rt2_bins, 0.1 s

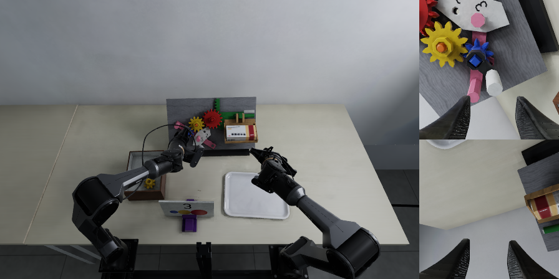R 306 -239 230, 69 -21 -70, 44 88 17, 37. L 392 110 184, 76 5 -64, -59 46 -66, 44. Camera -168 -41 1030, 56 3 -83, 4 -100 -1

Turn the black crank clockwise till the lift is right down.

0 128 128 128 128 128 128 157 132 128 125 128 128 128 155
